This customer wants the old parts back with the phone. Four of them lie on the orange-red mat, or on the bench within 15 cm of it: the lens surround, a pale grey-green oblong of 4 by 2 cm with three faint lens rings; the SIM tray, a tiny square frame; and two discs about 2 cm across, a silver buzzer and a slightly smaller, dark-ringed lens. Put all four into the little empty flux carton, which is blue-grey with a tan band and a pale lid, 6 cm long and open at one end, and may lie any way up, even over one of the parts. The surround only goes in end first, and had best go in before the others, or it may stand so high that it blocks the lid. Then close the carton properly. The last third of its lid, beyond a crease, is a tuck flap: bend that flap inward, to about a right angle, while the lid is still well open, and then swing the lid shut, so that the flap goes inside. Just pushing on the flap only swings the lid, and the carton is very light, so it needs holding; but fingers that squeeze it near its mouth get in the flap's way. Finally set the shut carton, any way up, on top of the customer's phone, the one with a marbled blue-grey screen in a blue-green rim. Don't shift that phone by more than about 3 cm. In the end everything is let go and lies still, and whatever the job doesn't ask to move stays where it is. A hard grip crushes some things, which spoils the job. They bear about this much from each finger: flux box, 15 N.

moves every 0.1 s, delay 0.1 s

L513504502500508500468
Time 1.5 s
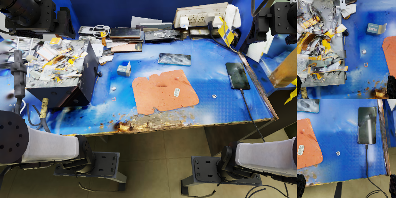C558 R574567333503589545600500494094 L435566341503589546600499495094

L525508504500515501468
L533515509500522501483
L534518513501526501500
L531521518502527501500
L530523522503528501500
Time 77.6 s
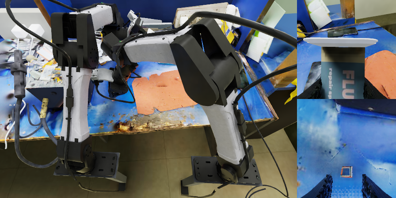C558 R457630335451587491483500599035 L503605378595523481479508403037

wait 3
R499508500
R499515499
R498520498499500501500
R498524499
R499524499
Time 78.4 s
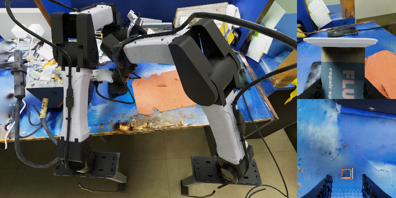C558 R457633334452587491484501599035 L503605378595523481479508403037

R498521499
R497515499
R497514500
R498515499
R499517499
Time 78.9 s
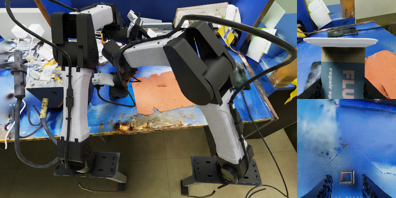C558 R457637335452587491484501599035 L503605378595523481479508403037

R500518498
R499514499
R499511499
R499509499
R499508499
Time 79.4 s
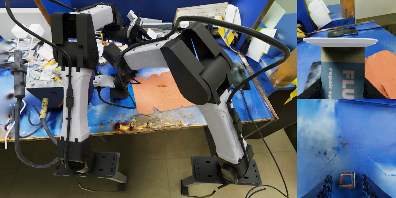C558 R457639335452587491484501599035 L503605378595523481479508403037

R500508498
R500508498
R500507498
R499504499
R500504498
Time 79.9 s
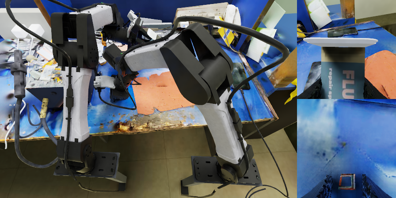C558 R456640335450586492484500599035 L503605378595523481479508403037

R501504498
R502504498
R503504498
R503504498
R503504498
R503504498
R503504498
R503504498
R503504498499500499474
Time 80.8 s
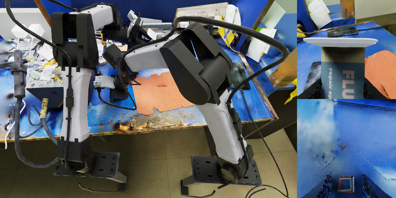C558 R456640335449586491483500599035 L503605378595523481479508403037

R503504498499500499474
R503504501500500498486
R503504502501500498494
R503504502501500498494
R503504501501500498494
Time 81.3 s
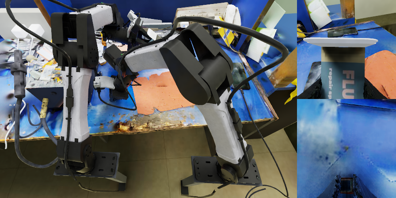C558 R456640334449585490483502598016 L503605378595523481479508403037

R503504501501500498504
R502503501
R502503501
R503503501
R502503501500500498490
R502503501500500498504
R502503501
R502503502
R502503502
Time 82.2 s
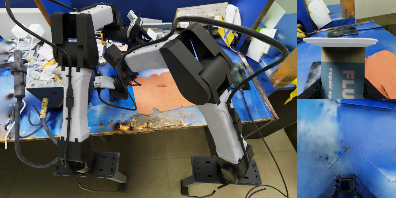C558 R456640334449585490483502598016 L503605378595523481479508403037

R501503501
R501503501
R501493501
R502483502
R518471496502501499500
R533460489504502501500
R547448491506502502500
R550436503508503505500
R544425520511503509500
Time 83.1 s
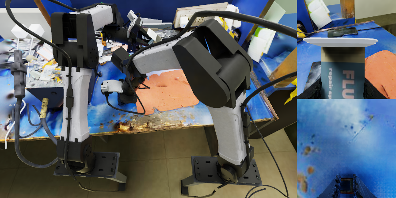C558 R470637328455589489486505599016 L503605378595523481479508403037

R525434519511501510500
R525436516511499510500
R529439514510498509500
R538434516510498509500
R543426524511499510500
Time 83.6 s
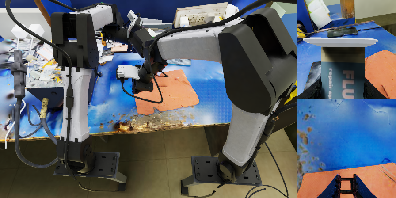C558 R486624337452588499492497600016 L503605378595523481479508403037

R540424524511498511490
R535423525511497512504
R519433516510495511500
R519433515511495511500
R522431519511496511500
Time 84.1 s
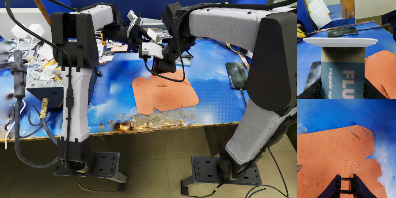C558 R502612348450587505497493600016 L503605378595523481479508403037

R527425527512497512500
R520435522512497511500
R513447518509496509500
R508459515505495507500
R507458520506496508500
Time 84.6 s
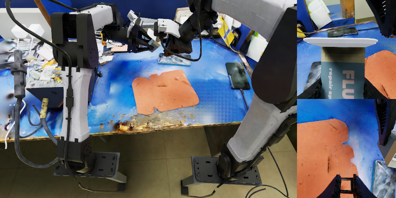C558 R512598359446584512498485599016 L503605378595523481479508403037

R507459516507497508500
R500464512507497508500
R492467511507497508490
R489469514507497508504
R489469513507498507500
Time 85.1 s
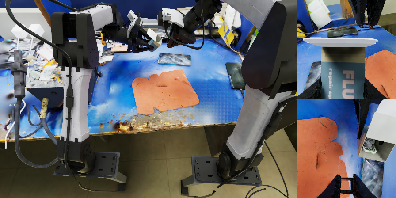C558 R515595367445582514499483599016 L503605378595523481479508403037

R490468511507498507500
R490468508507498507500
R490468507507498507500
R490469507507498507500
R490468507507498507500
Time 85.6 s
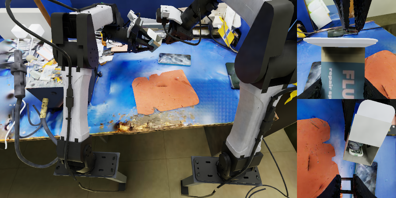C558 R514595371445582515499481598016 L503605378595523481479508403037

R491468505506498507500
R491468503506498507500
R492469500506498507500
R492469498506498507500
R492469498506498507500
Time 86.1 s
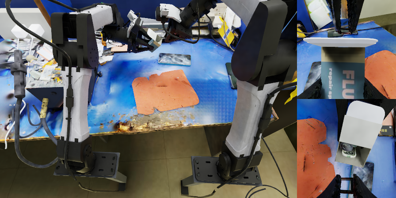C558 R514595373445582516499481598016 L503605378595523481479508403037

R492469498506498507500
R493471498506499506500
R495475498505499505500
R497480497504500503500
R499483498504500502500
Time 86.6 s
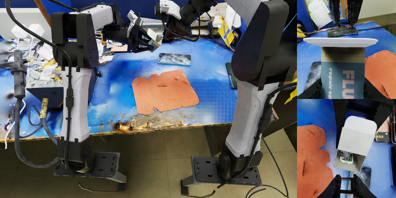C558 R512591373440578516499479598016 L503605378595523481479508403037

R500487498503500501500
R501494500
hold
R501504500
R501504500
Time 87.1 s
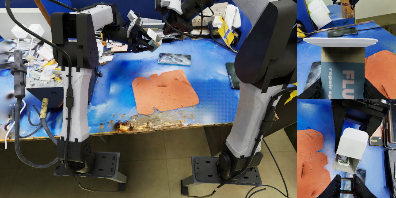C558 R512587372439577519499475597016 L503605378595523481479508403037

R501504500
R501504500499501499490
R501504501499501499504
R501504501
R501504501
R501504501
R501503501
R497508502
R493512504
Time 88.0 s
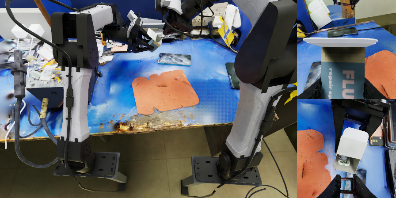C558 R512587372439577519500476597016 L503605378595523481479508403037

R492516505500501499500
R491517506
R491515508
R494508510504501499500
R494508511504501499500
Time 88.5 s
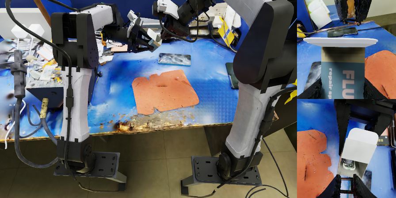C558 R509591372440578517500478598016 L503605378595523481479508403037

R494509510504501499500
R493510510503501500500
R493511509503501500500
R494508509503501500500
R496506509503501500500
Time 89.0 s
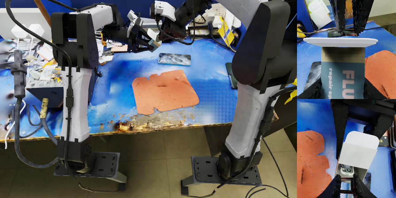C558 R508593373441578518501478598016 L503605378595523481479508403037

R497504508503500500500
R498504508503500500500
R498504507503500499500
R498504507503500499500
R498505506
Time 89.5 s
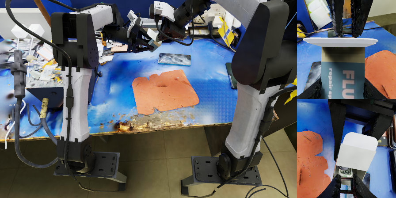C558 R507593374441578520501476597016 L503605378595523481479508403037

R499505504
R500504502
R500504501
R500503500
R500503500
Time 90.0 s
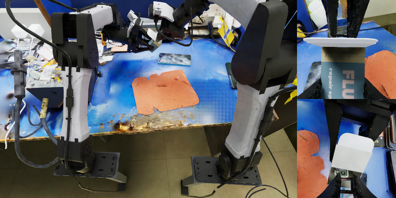C558 R507593375441578522501474597016 L503605378595523481479508403037

R500503500
R500503500
R500502500
R500502500
hold
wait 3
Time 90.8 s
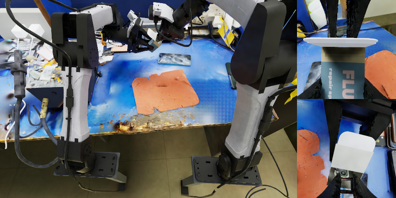C558 R507594375441578521501475597016 L503605378595523481479508403037

R500499499500500500514
R500498499500500500508
R501498499
R501498499
R513483495
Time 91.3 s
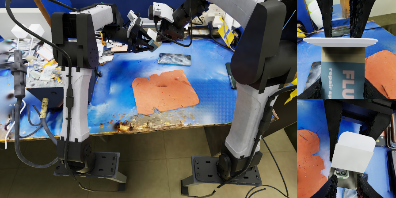C558 R507594375441578521501475597024 L503605378595523481479508403037

R525469490
R521470490
R516476492
R507485490
R502486490501497502500
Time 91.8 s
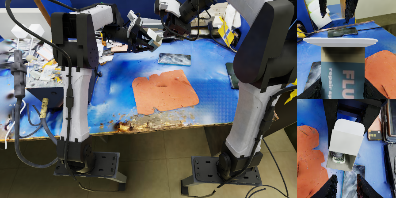C558 R512590374443579521503476597024 L503605378595523481479508403037

R501485493502497502500
R501485494502498502500
R501485495503498502500
R501486497503499502500
R501488498
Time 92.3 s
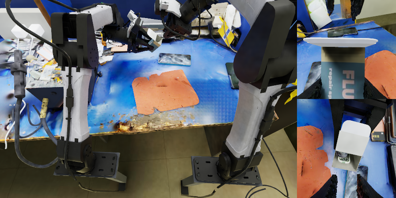C558 R512589373442579520501476597024 L503605378595523481479508403037

R501491499
R500496500
hold
hold
hold
